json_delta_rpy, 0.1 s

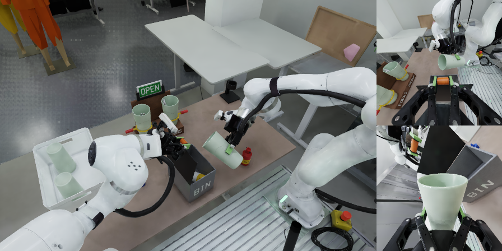R 233 -113 198, -39 85 -37, 52 -12 -84, 77. L 295 48 311, 5 -88 -48, -100 -6 0, 31. Camera -182 337 982, 59 -38 -72, -54 -84 1

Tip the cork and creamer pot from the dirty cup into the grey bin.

{"right": {"position": {"x": -11.0, "y": 9.3, "z": 1.2}, "rotation": {"roll": -0.7, "pitch": 1.6, "yaw": 1.2}, "grip": 0.44}, "left": {"grip": 0.00}}
